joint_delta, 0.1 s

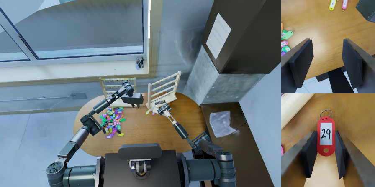R joints -65 87 57 -79 -8 83 57, 556 -212 38, 42 -21 -88, -43 -90 1, 20. L joints -146 -101 148 -65 -52 97 -47, 516 23 258, -9 -21 -97, -26 -94 22, 35. Camera -95 -11 1415, 53 -1 -85, -5 -100 -2

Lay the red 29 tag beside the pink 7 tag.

R499493504512501486505494 L501498501501500500495501
